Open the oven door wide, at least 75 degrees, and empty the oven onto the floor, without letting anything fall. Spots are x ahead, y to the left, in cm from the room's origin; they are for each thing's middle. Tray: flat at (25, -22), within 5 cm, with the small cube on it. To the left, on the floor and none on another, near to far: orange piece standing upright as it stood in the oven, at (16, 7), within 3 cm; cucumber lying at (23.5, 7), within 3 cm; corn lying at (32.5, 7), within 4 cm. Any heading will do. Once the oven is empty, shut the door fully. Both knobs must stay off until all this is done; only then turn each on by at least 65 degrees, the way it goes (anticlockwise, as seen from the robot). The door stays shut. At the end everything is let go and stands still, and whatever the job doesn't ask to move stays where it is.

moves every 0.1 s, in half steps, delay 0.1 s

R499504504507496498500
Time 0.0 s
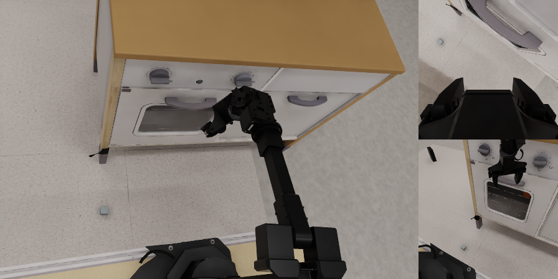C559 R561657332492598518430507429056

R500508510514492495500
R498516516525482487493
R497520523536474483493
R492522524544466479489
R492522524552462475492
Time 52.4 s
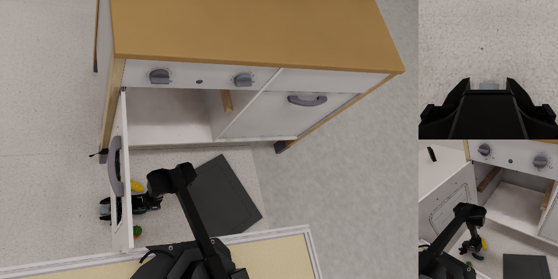C559 R512778306429570493512501401032

R504506495500504497478
R504506495500502497480
R504506495497502498480
R504506495498502499480
R505506494
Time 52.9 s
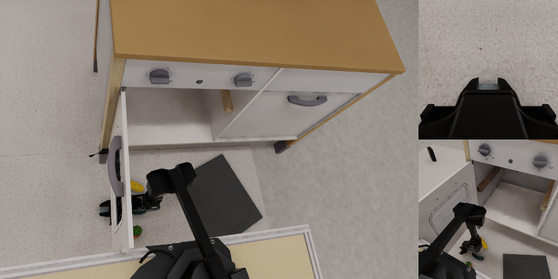C559 R511778306429570494510501401021

R504504495
R504504495
R502504497
R502504497
R502502497
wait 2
R501494498
R501488498
R511472506499508502490
R519456518498516506490
R536446535499534512490
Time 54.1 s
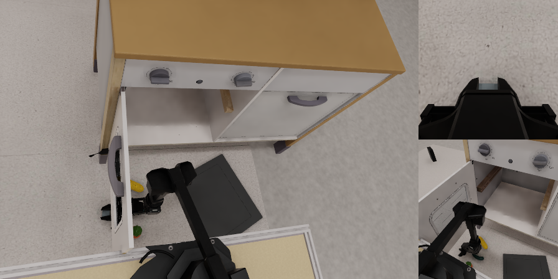C559 R514778303430571493507498400021

R552440561503550515490
R578454563503564515490
R593466560503572515490
R608478554503576510490
R616486550501578506490
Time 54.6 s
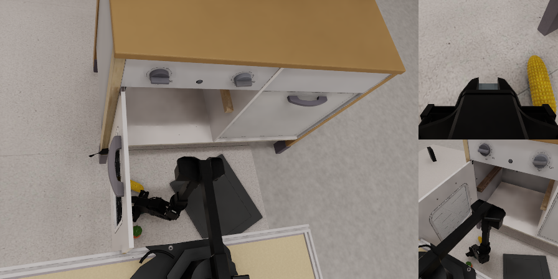C559 R531770312430565528459495409021

R624488546499578502490
R627490538500576497490
R632490532499576494490
R636488530499574494490
R639488530501572493490
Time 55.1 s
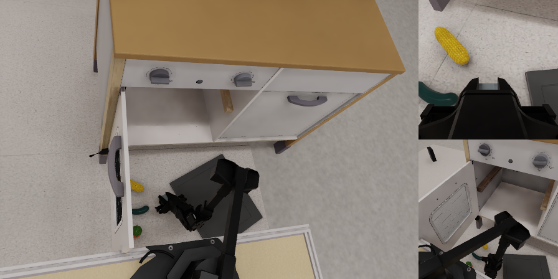C559 R563770320468570564409494460021

R642488527501572493490
R633490525502566494490
R626498520503560492490
R599508519505544494490
R576516516506530495490
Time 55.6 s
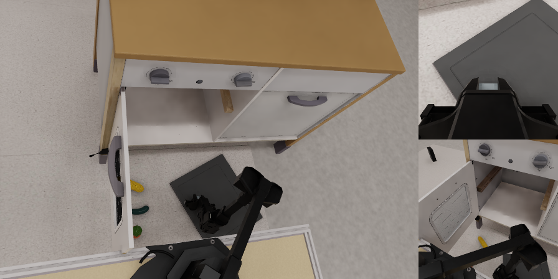C559 R592772323508572569401499512021

R544520512505518496490
R524524506504510498490
R512516507
R511506509
R511500509503502500526
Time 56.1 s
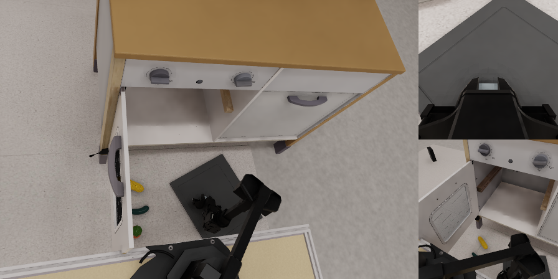C559 R597777324514571569402501519021

R508498503503500500526
R506498502503500500520
R510490510
R511490511
R511490511
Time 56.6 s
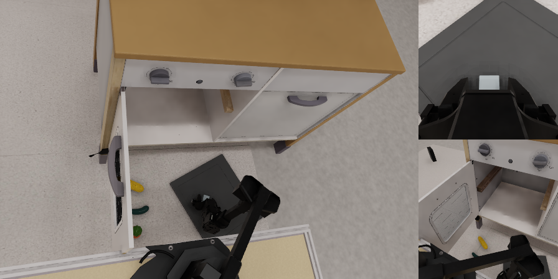C559 R597778323514572568402500520045

R510492510
R507492511
R502494507
R502496504
hold
R504486505
R507474508502500497500
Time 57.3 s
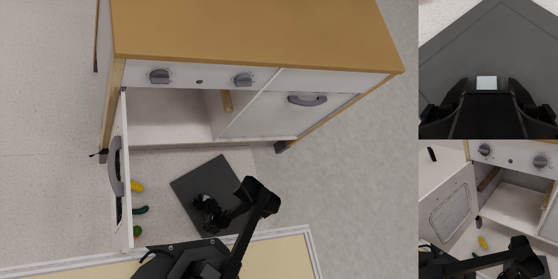C559 R598778323515572568402500521045

R504462498
R495456484
R485440481489496501500
R475426486483492502500
R463408502476484502496
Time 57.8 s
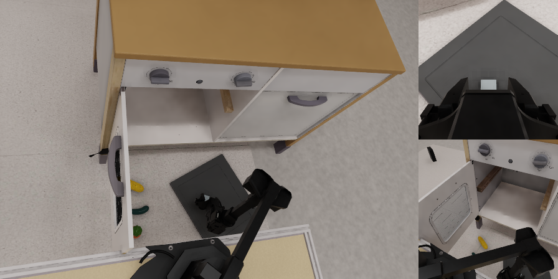C559 R596764321513574566402500519045

R447402507466478501500
R437392519467472497493
R432386526468472495495
R428384525471472495494
R427384522474474495500
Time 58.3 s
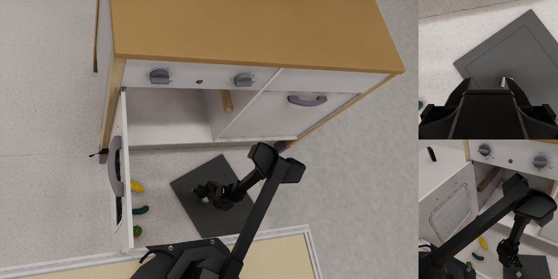C559 R584742322503590544400503499037

R425384518475476493493
R423386514478476493495
R421384510482476494494
R421384504486478495500
R423386498488478496494
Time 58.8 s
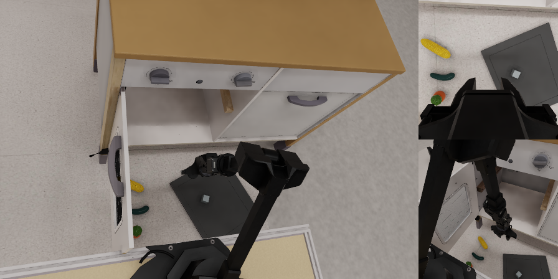C559 R566711325502598522403508477027

R421386494488476496495
R421386491490478497493
R418386495494478498495
R419388490496478499494
R418388485496478502500
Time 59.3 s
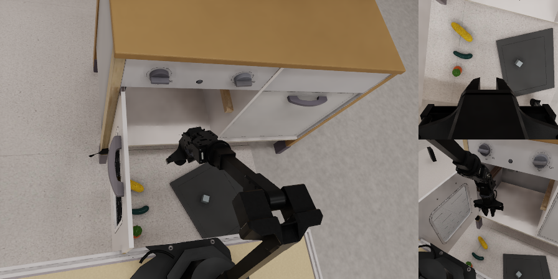C559 R551687322505599510409509460017

R418390479498476503494
R414392474498476503500
R407402466496474505500
R401408461497472508500
R396436455495472506500
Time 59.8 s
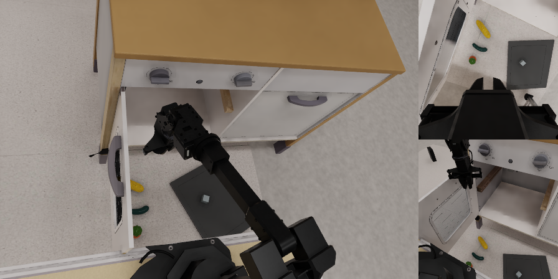C559 R531659315504600507419507442011

R394456450495472506500
R403494452494474505495
R414524458494478505495
R443550469492486501494
R466556479494492501500
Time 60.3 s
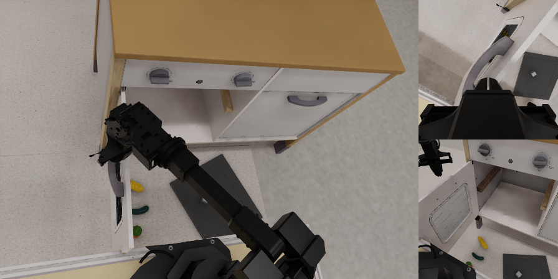C559 R513656308500600505429504429001

R484546485494496501500
R495538486494498501500
R497524488
R497514488
R495510491
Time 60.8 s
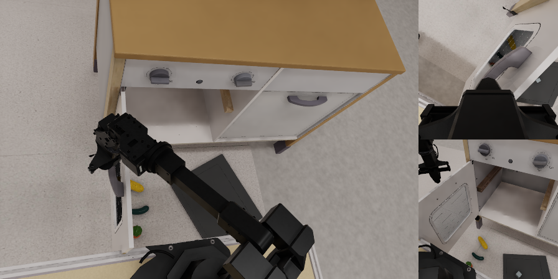C559 R510662307499600505431503428000

R495510491
R495508491
R495508491
R496508492
R496504495
R498502496
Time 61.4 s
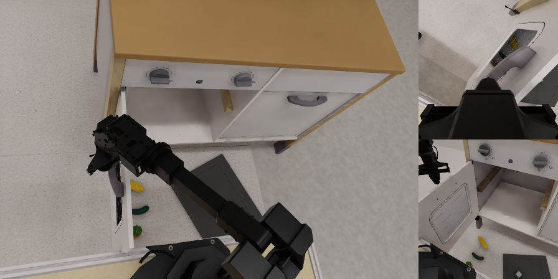C559 R509663306498600504431502428000

hold
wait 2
R512502501500504500500
R522502504500506500500
R543502510502514501500
R562500518503522502500
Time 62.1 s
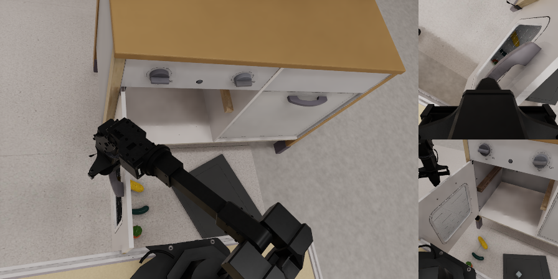C559 R511665305499600502430501428000

R582496528505532504500
R597496535506538505500
R597496545514540508500
R593498553518542509500
R585496561529540512500
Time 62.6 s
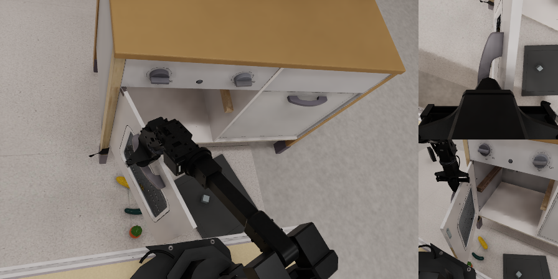C559 R529666312495599509414500448000

R581496568537538514500
R578494576543536513500
R571494581546532513500
R560492582545526510500
R553492582542522508500
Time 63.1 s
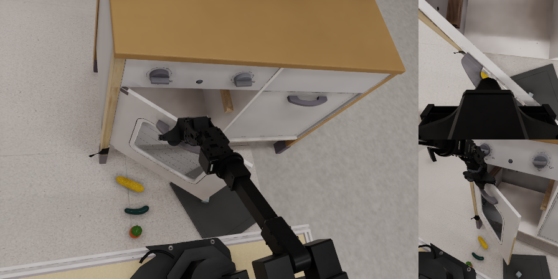C559 R544665332487586549403500475000

R540496572534516506500
R532500563528512504500
R524500554522508502500
R516496551517506501500
R511494544514504501500
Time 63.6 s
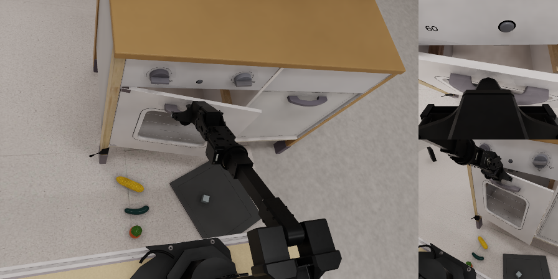C559 R548665345489573567401500483000

R511494539512504501500
R509496527507504501500
R510496520
R509496515
R510496510
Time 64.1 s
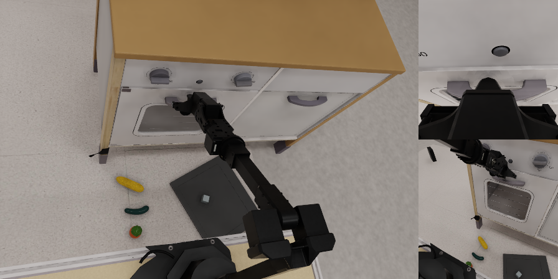C559 R549665351489569572401500484000

R509494507
R509494507
R508496509
R508496509
R509494507
R508494509
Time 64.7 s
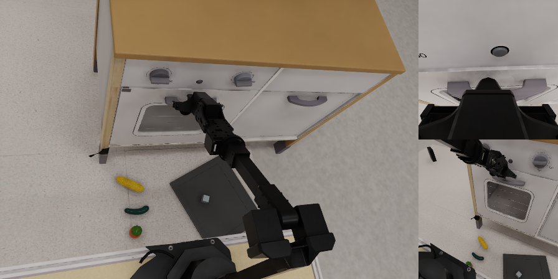C559 R549665351489569572401499485000

R508496509
R508492499
R512490491
R516484479508506503514
R523480470510512510506
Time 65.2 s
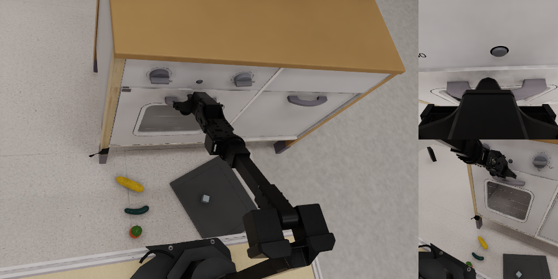C559 R549665350489568572401500485002

R529478469514522521500
R532478475520530533500
R538478484524534544507
R539478492525532550507
R539476495524528554509
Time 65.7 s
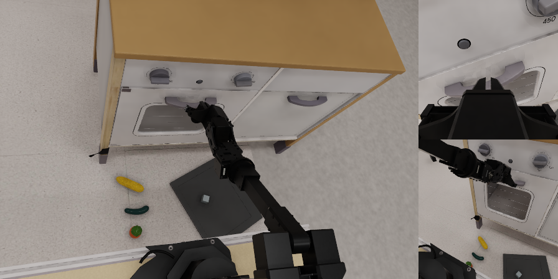C559 R555661346489553584405470507007

R539474495524524557506
R543470493525520560508
R545468492523518561506
R549468495523514561508
R548468500522510563506
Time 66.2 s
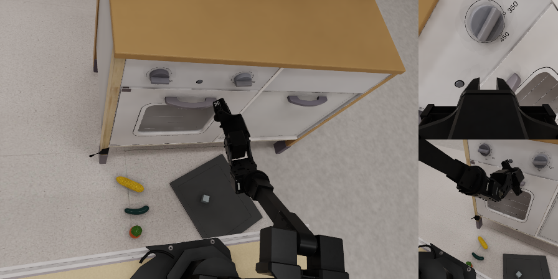C559 R565651346483521596444417508021

R547474508517506556507
R543480516515504549500
R532484527512502537500
R523488536509500525500
R507494533506498512500
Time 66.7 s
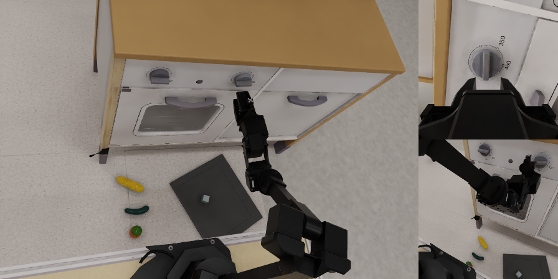C559 R573646350481502598484401499028

R501498531
R497498523
R496498515
R495496506500498500472
R496498505499500502472
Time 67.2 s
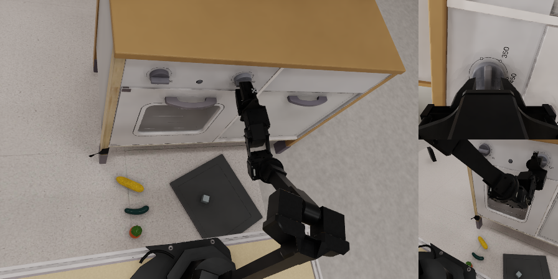C559 R573646355480500598485401497015

R498498503500500500486
R498498503500500500493
R498498503500500500493
R498498503500500500493
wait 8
R498498503503500487493
R498498503505500474493
R498498503509500449493
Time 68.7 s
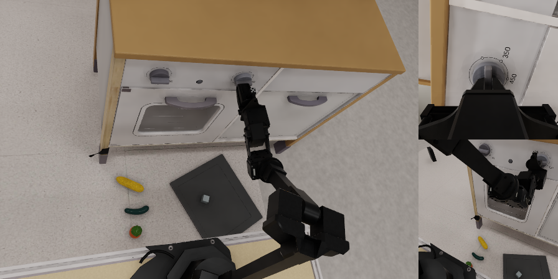C559 R573646355480500598479402496008

R498496503512500429493
R498496503514498420493
R496496502517498417493
R496494502518498415493
R496494502516498414493
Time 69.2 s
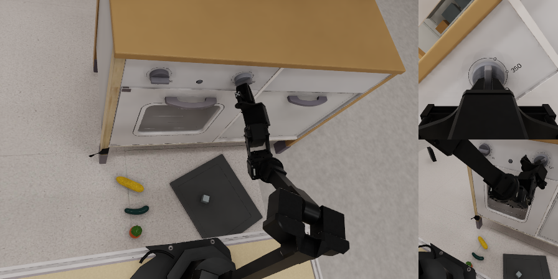C559 R574647355482502598422439487008

R496496502517498417493
R494494501516498421493
R493494502511498443493
R492494501508496463493
R492494501505496481519
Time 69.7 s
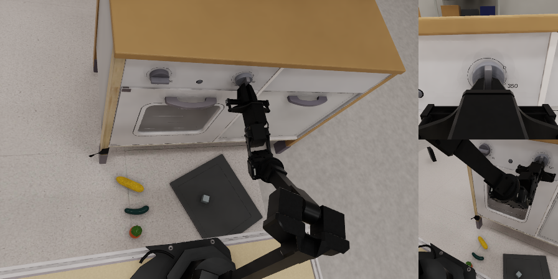C559 R575647355484502599401500484008

R492494501502496494519
R492494501501496496514
R492494501
R493494502
R494494501
